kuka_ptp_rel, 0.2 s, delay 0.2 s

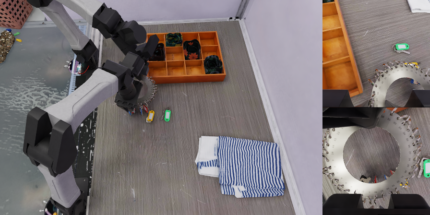R joints 58 110 91 -59 -2 -10, 196 10 88, 8 20 -98, 93 -37 0, 10. L joints -28 70 48 -34 1 -10, 242 162 98, 49 -29 -82, -35 -93 12, 27. Camera 291 -361 832, 3 45 -89, 100 -7 0

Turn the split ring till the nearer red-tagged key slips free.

R: PTP_REL {A1 0.03, A2 0.10, A3 0.17, A4 -0.10, A5 0.02, A6 0.04}
R: GRIP(11.5)
L: GRIP(0.0)
